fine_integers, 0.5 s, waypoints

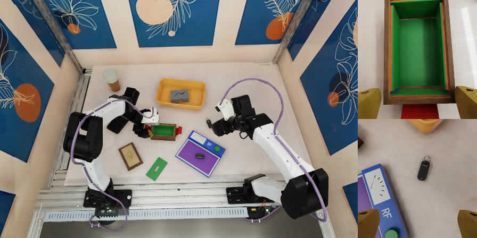R 276 -198 151, 48 30 -83, 52 -85 0, 74. L 313 127 60, -5 -55 -83, -99 10 -1, 72. Camera -172 -12 961, 51 0 -86, -2 -100 -2
27584,-19829,15130,-27488,-7698,-8477,7391,31274,12654,6005,17794,-19768,5513,7188

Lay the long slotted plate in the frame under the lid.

27585,-19825,15149,-27482,-7698,-8490,7494,31241,12637,6380,17695,-19575,5518,7238
